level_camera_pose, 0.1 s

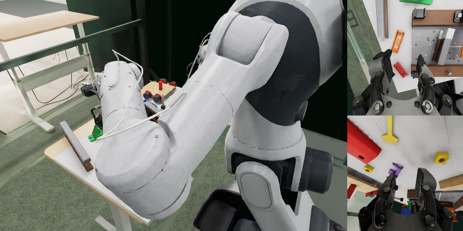R 124 642 1012, -21 98 0, 38 8 -92, 40. L -215 482 591, -33 87 37, 75 0 66, 45. Camera 698, 0 60 80, 100 0 0
R531660503479598500538508408040 L446621398467587537575500566045

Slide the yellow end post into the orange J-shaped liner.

R533661506484599501534506406041
